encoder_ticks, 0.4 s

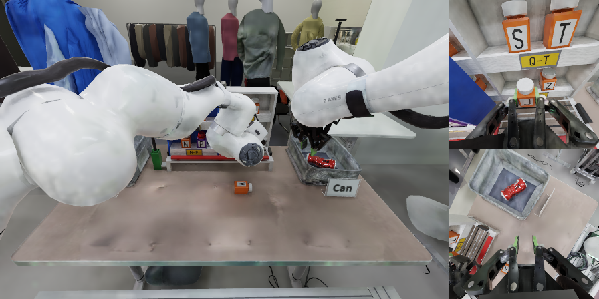R joints 3 -11 18 -128 -19 119 91, 495 -291 201, 18 -29 -94, -86 -52 0, 37. L joints -50 38 12 -87 96 145 -120, 703 -73 136, 94 1 -34, 1 -100 0, 39. Camera -58 15 561, 83 -3 -55, -2 -100 2
2080,1918,2249,597,1834,3405,3082,37,1477,2475,2181,1053,3142,3697,683,39

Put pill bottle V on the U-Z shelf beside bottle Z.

2092,1968,2253,623,1928,3420,3137,62,1420,2383,2181,914,3174,3644,624,0
